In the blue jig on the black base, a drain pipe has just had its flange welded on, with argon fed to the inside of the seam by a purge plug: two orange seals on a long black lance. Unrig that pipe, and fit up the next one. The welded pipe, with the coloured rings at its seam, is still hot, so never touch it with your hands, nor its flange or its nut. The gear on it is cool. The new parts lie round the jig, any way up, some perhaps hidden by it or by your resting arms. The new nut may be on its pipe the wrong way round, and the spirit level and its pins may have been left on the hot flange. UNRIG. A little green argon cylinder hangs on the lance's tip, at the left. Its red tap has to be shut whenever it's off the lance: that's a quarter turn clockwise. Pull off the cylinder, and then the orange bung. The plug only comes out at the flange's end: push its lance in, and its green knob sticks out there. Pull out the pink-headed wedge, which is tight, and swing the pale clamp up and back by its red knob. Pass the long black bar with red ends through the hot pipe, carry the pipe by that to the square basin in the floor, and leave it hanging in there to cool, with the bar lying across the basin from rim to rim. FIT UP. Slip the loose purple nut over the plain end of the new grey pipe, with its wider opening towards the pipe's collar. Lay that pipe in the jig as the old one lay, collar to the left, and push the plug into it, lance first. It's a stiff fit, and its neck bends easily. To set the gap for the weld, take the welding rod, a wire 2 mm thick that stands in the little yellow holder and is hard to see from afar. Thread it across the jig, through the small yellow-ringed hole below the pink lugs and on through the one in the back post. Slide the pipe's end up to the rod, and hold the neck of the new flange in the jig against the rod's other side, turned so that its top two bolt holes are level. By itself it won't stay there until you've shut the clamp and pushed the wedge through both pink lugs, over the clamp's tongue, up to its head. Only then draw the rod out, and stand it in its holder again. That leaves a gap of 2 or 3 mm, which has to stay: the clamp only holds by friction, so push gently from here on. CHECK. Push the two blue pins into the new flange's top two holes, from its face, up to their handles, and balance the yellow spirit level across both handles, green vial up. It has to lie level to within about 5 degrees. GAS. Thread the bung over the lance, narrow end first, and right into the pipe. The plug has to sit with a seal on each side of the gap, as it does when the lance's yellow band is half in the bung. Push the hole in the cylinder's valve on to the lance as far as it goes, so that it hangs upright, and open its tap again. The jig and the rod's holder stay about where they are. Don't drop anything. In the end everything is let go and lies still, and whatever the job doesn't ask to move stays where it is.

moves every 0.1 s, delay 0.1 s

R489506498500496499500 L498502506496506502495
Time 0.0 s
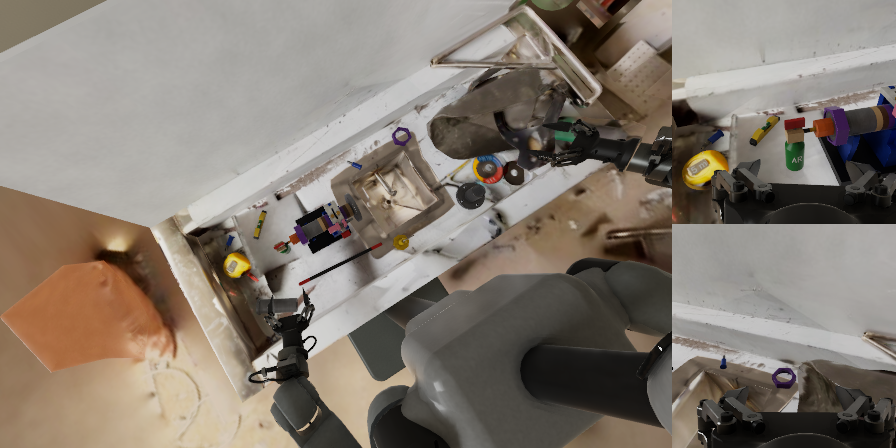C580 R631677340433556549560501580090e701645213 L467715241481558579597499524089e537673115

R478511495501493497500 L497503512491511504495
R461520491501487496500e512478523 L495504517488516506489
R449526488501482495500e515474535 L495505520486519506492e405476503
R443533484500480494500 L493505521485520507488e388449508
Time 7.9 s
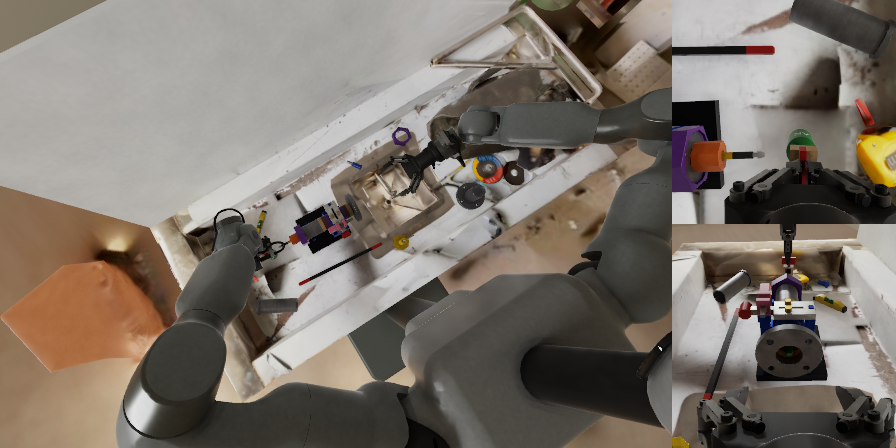C580 R540725320428557461452500588090e664628320 L444736271500600500410500456007e454592216

L484497541
L489497542e515505537
L507498538e520499538
L518499531500501501494
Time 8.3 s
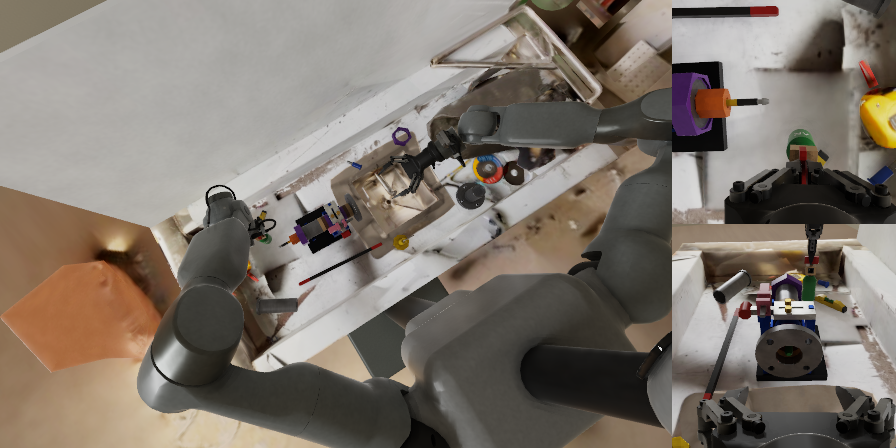C580 R540725320428557461452500588090e664628320 L440735286501600500410501456007e458594227

L527502522
L529503519
L521510511e512502518
L511517504e508508515
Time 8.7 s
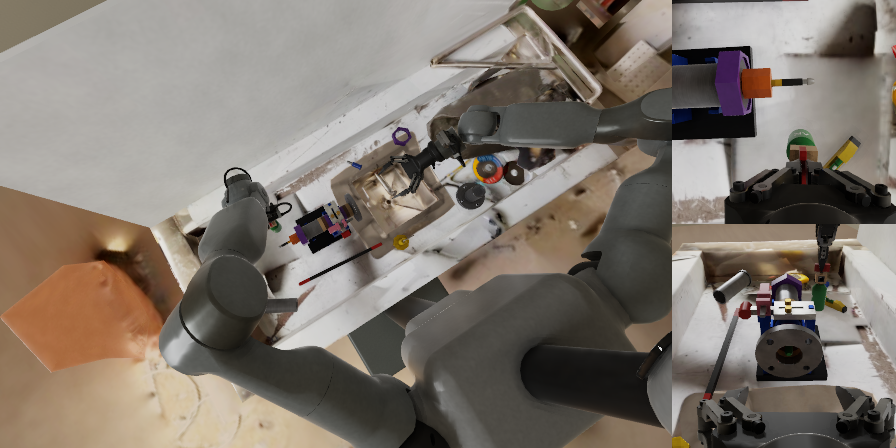C580 R540725320428557461452500588090e664628320 L450736295500600500410500456007e464594236

L502516498
L499512500
L499506502501501500517
L500502501500501500517
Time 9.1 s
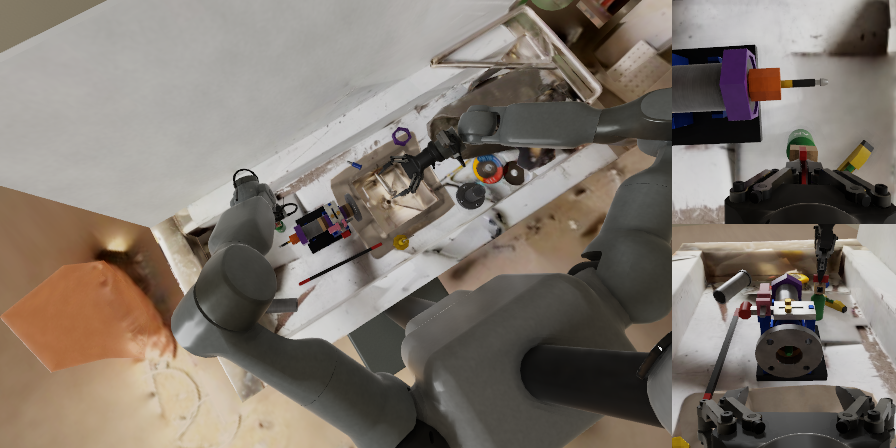C580 R540725320428557461452500588090e664628320 L451741295500600500410500457008e466596240

L500501500500500500514
L500501500500500500505
hold
hold
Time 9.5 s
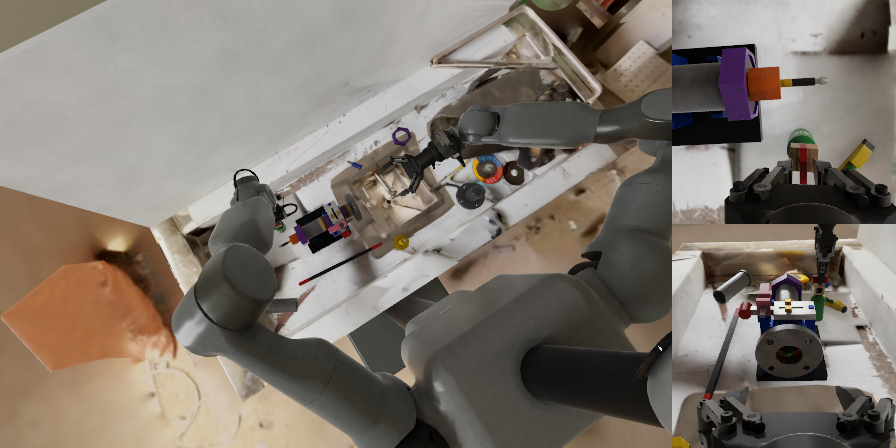C580 R540725320428557461452500588090e664628320 L451741295500600500410500457022e466596240

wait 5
L499487501
L500475501
L501469498501504500500
L504472492501508500500
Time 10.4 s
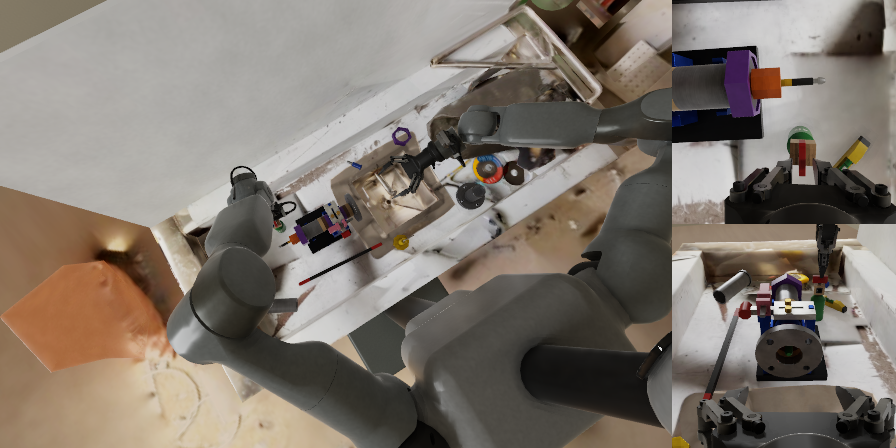C580 R540725320428557461452500588090e664628320 L451735296500600500409500459023e466592238

L510481485502515499510
L513488480502522498510e503479484
L515492476502524498513e505479486
L513492475502525499508
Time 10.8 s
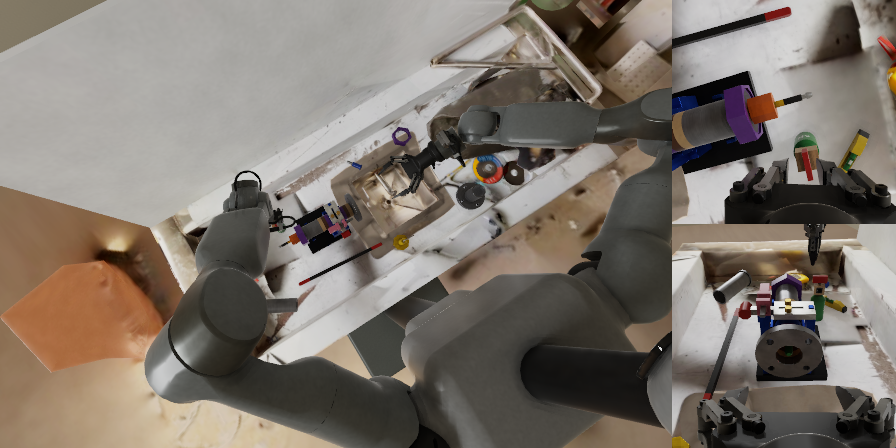C580 R540725320428557461452500588090e664628320 L454728290501600504401502483032e466584230

L514494476503525498509
L514496479503525498506
L513498483502525498507e504490493
L512499486502525499505e504492497
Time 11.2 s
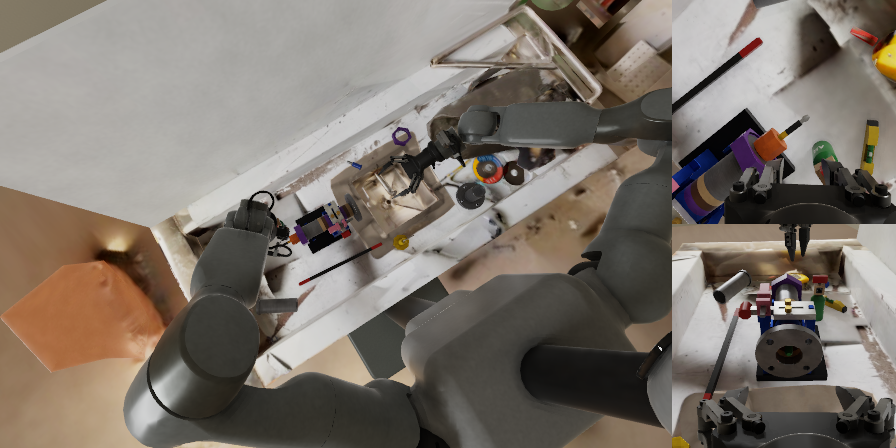C580 R540725320428557461452500588090e664628320 L458726283504600507401503517042e465579224

L508502489503525499507
L509504492503525498505
L507507495502524499505
L508510498502524499500
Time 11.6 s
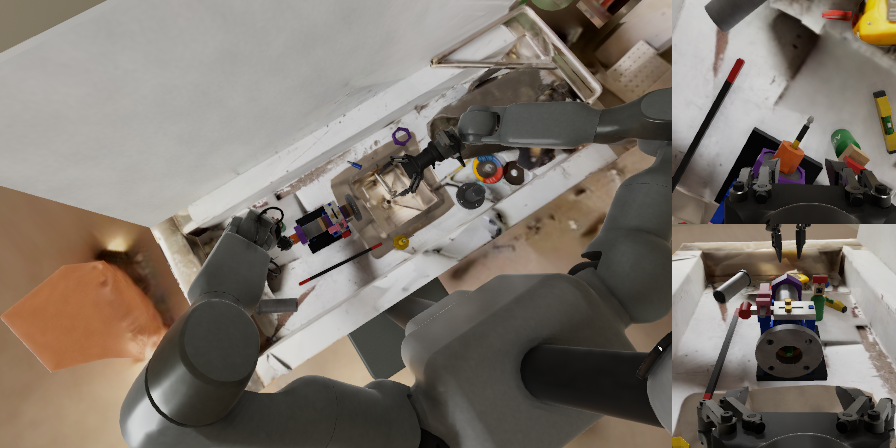C580 R540725320428557461452500588090e664628320 L463727280510599509418503557050e466578223

L507511501502525499500
L505510501502524499500
L504512502502519499500
L503515501502514500500
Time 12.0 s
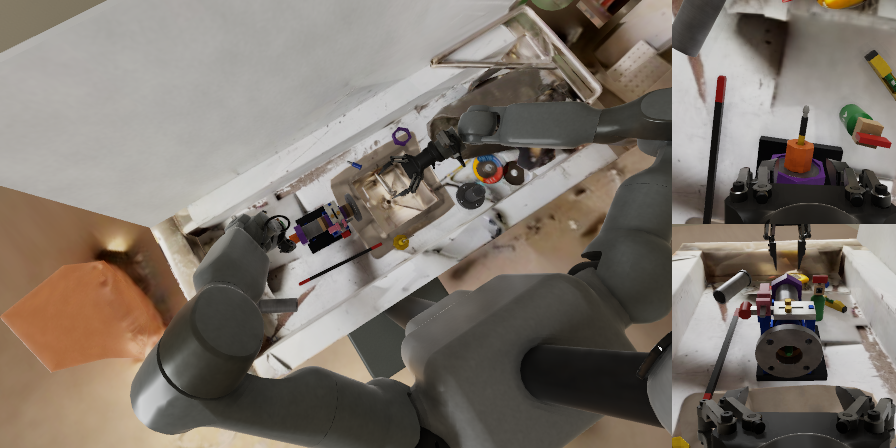C580 R540725320428557461452500588090e664628320 L466731280515599509443501582051e466581227

L503522501501508500500
L504527501
L504522501
L503513501
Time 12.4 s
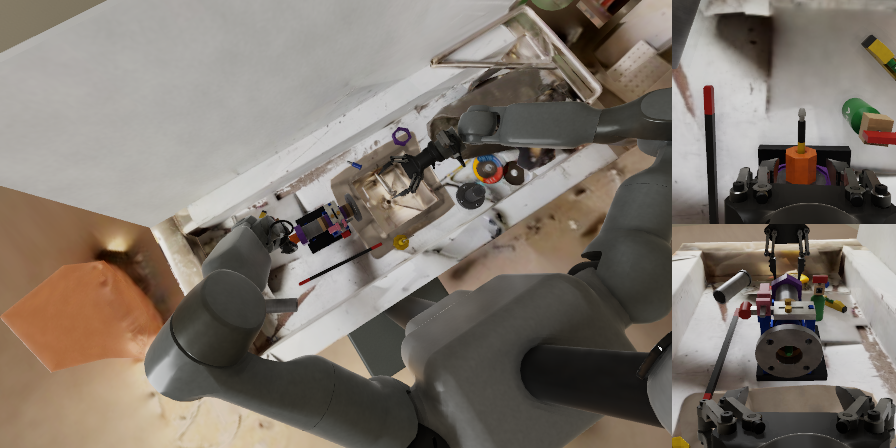C580 R540725320428557461452500588090e664628320 L468740281516598509451500587051e465587232

L501505502500501500460
L500501501500501500460
L500499501500500500460
L501500501500500500469
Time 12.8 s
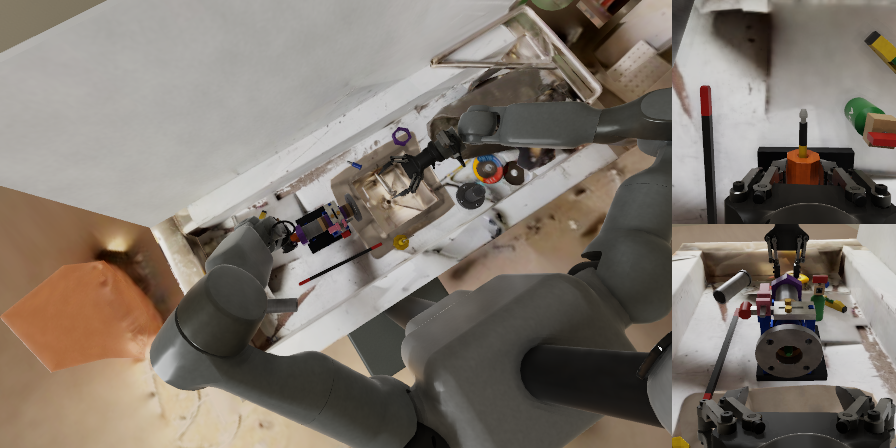C580 R540725320428557461452500588090e664628320 L468742281516598509452500588032e464589233

L501500501500500500469
L501499501500500500469
L501499501
L500500501
L501500501
L501499501
L498499499
L495500498
L492499496
L490500495
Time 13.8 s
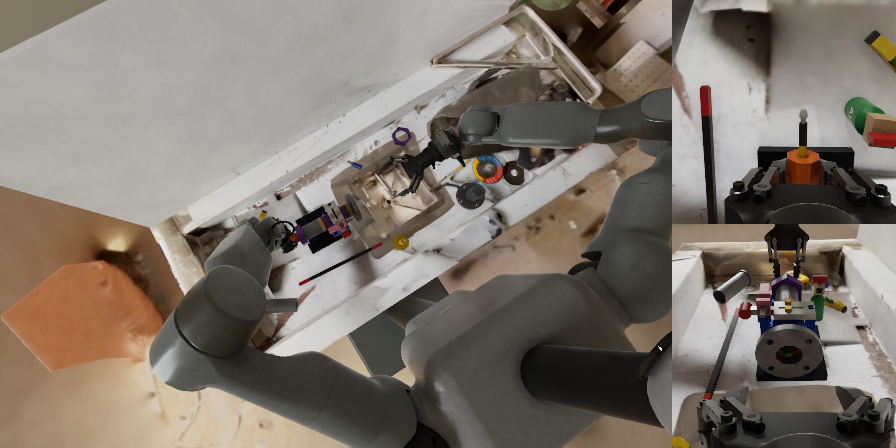C580 R540725320428557461452500588090e664628320 L468742281516598509452500588032e464590233

L483500491
L479499489
L472499485
L468499484
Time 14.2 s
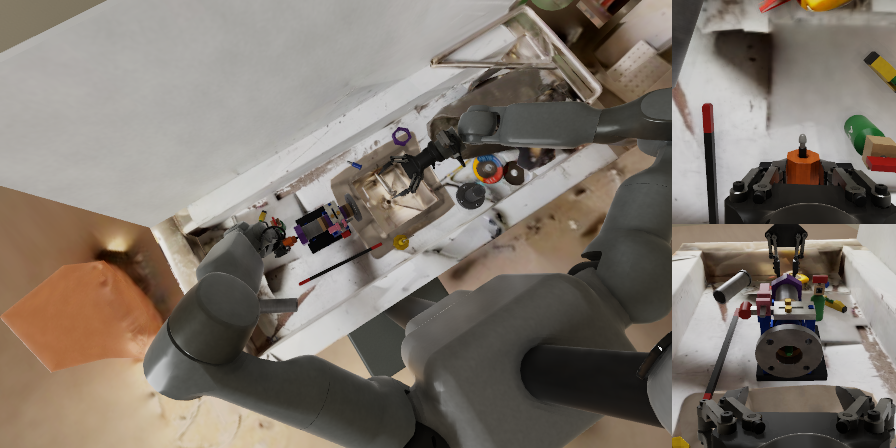C580 R540725320428557461452500588090e664628320 L461742277516598509452500588032e462590230

L465499482
L465499482
L468499484
L471499485
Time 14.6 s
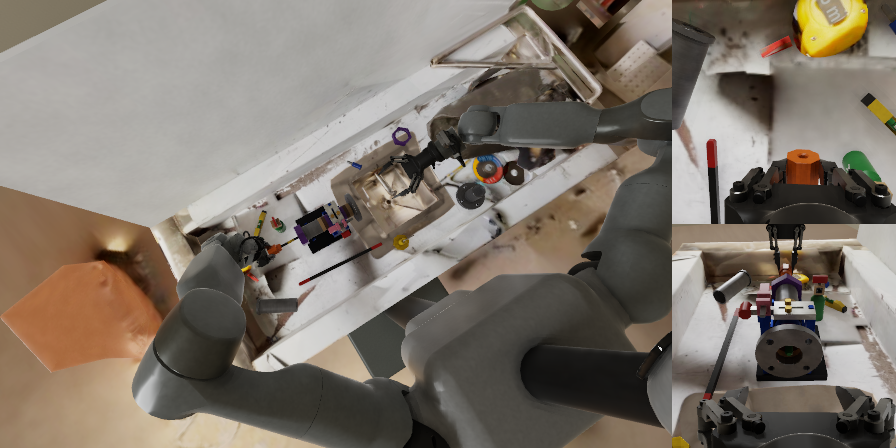C580 R540725320428557461452500588090e664628320 L449742270516598509452500588032e459591225

L483499492
L493500497
hold
hold
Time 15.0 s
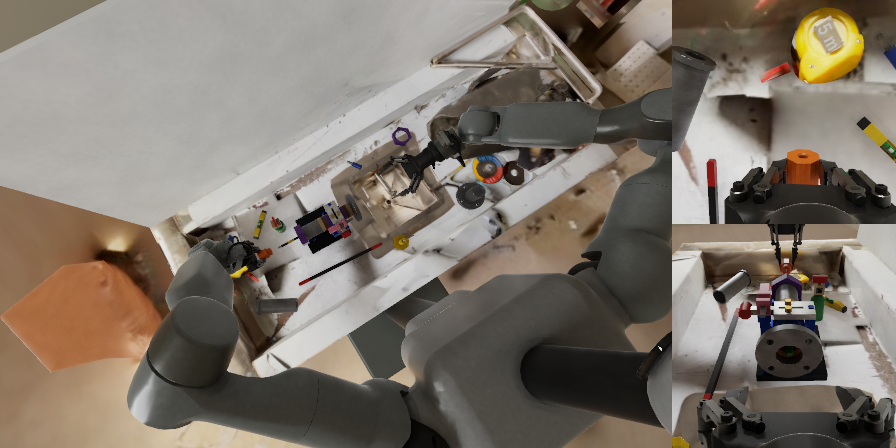C580 R540725320428557461452500588090e664628320 L443742267516598509452500588032e456593222

L503505495e496504495
L509518484498501498490e485516481
L516532473498501496490e474531463
L516537468499501497490e471540449
L510533471501500499490e476540443
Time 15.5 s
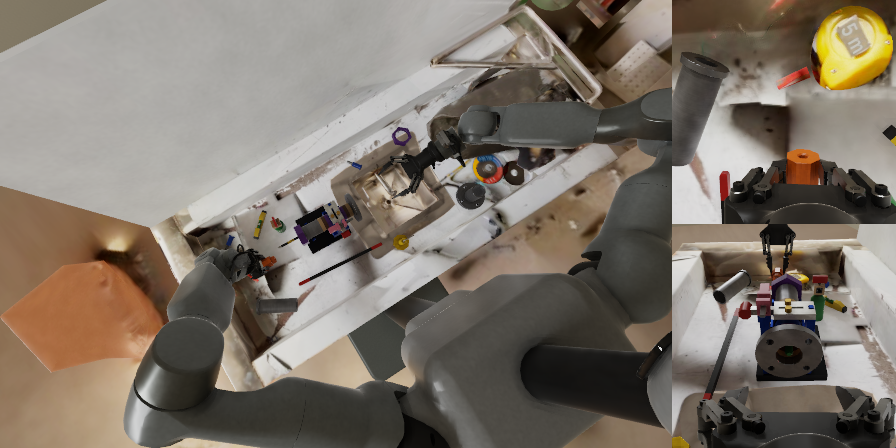C580 R540725320428557461452500588090e664628320 L445751259517598506454502589032e450600213

L503524479502498501490e484533449
L499513487502498501490e492520466
L502504497e497508486
L502500501
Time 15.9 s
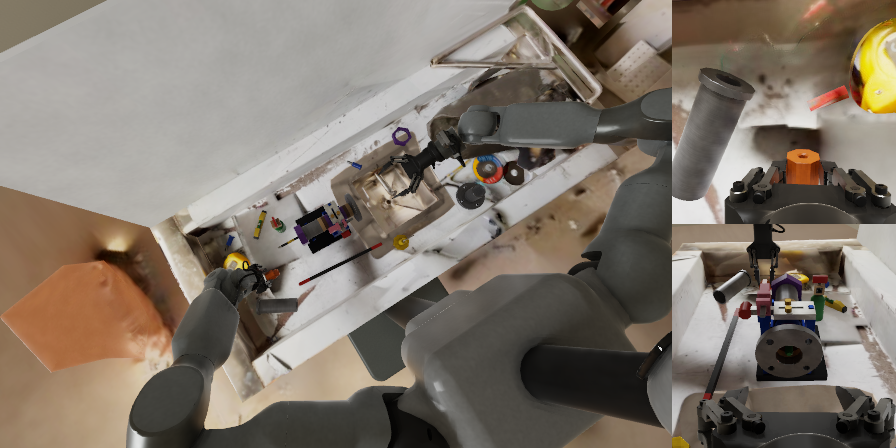C580 R540725320428557461452500588090e664628320 L445759251516598508453501588032e444612196

L502499501
hold
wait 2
L501509500
L500518500
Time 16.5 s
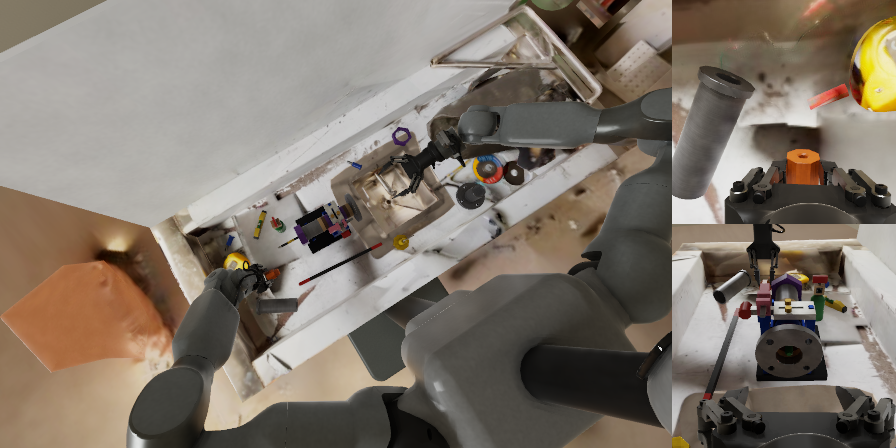C580 R540725320428557461452500588090e664628320 L446760251516598508453500588032e444613195

L500517499
L499511500
L499505502500500500517
L499502502500500500517
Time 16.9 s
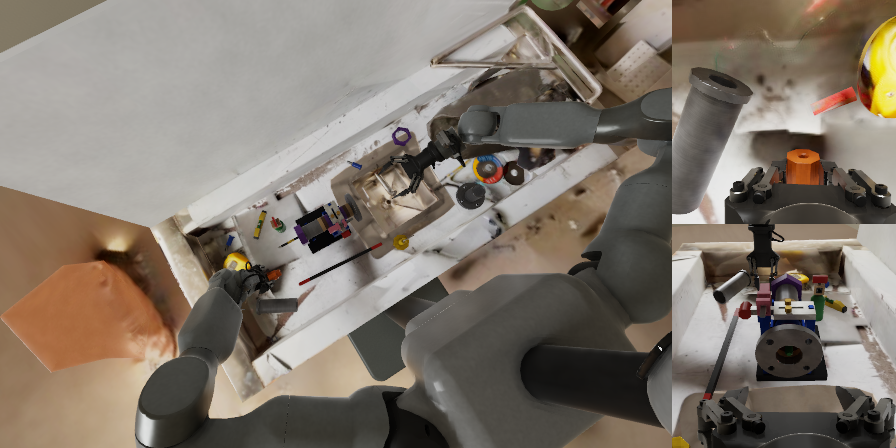C580 R540725320428557461452500588090e664628320 L446765251516598508453501588032e444616198

L500500502500500500515
L500500501500500500505
hold
hold
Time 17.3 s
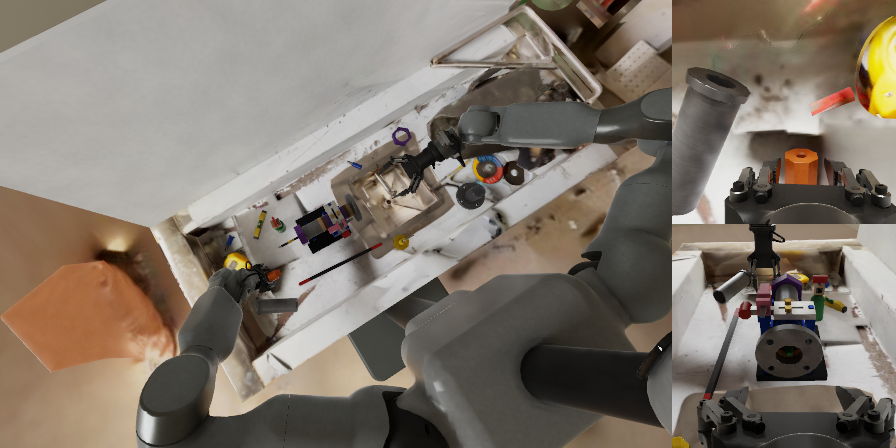C580 R540725320428557461452500588090e664628320 L446766251516598508453501588047e444616198

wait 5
R490508495501500498471 L498487499
R481515489502500496471 L496475498
R476518482502498495460 L498467503
R475517480502498495466 L503465508
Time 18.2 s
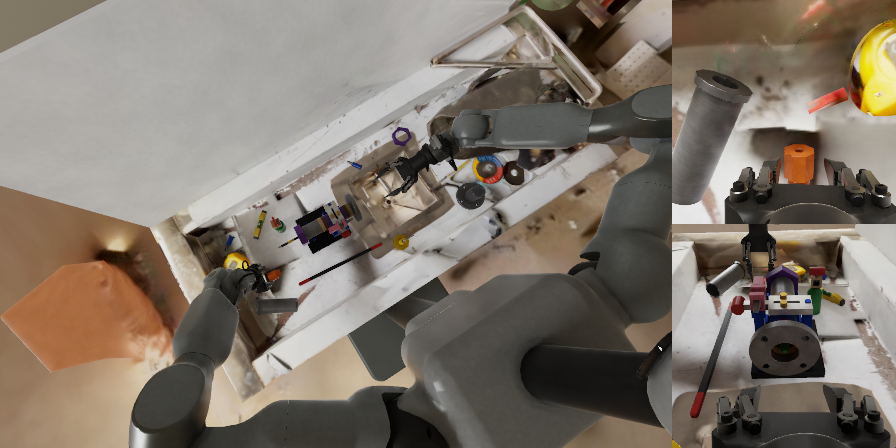C580 R535729319430561463453500588061e660629322 L445759251516598508453501588047e444612196

R484510487501499497477 L511463523501500500493
R494502491500498500491 L516462534501499500493
R499500498 L521460542501500500488
L522458545501501500492
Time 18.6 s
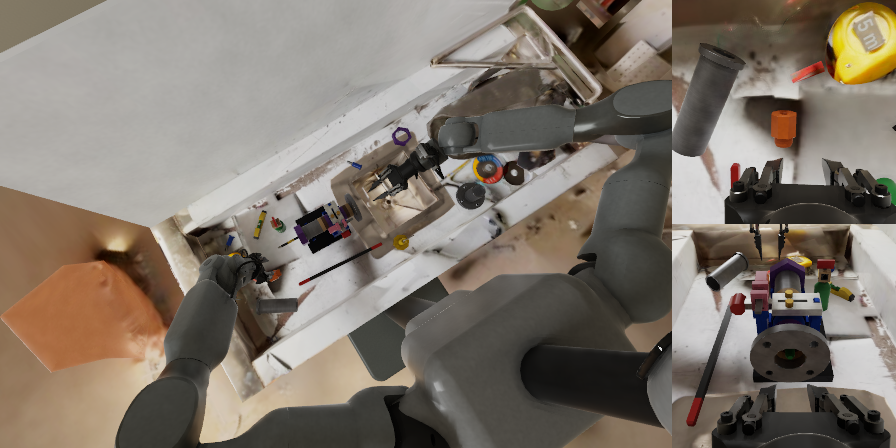C580 R530733315433564463452500588034e654629325 L449744261516598508451501587041e446604195

L518466536500501500491
L513474527500501501495
L506488512
L502495505
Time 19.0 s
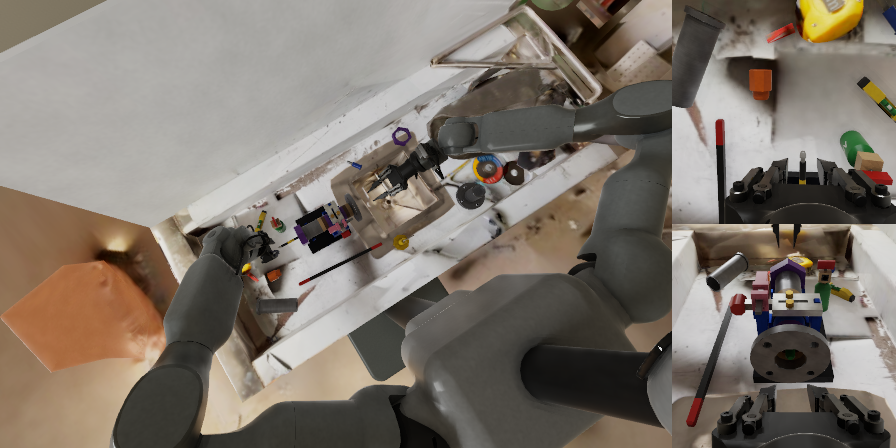C580 R530732315433564463452500587034e654629325 L455732274516598508452500588032e448599201

hold
hold
L501509499
L503518498
L504521498
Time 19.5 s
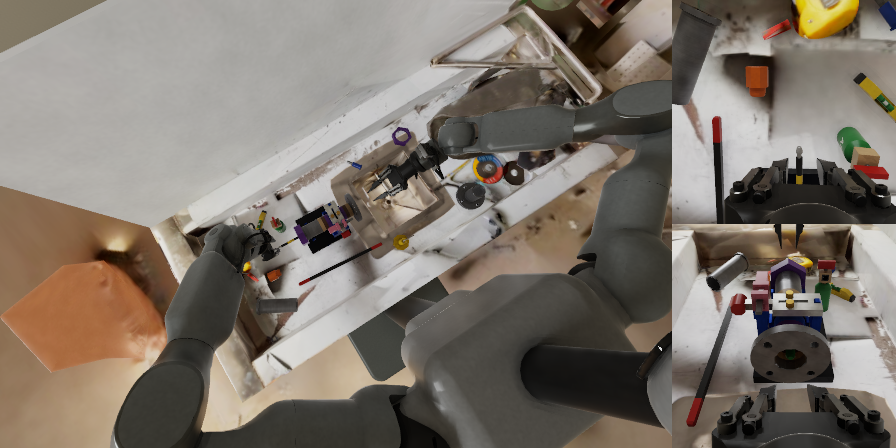C580 R530733315433564463451500587034e654630325 L456733275515598508452500588032e448598202

L503519500
L501513501
L501509501
L500504502501500500469
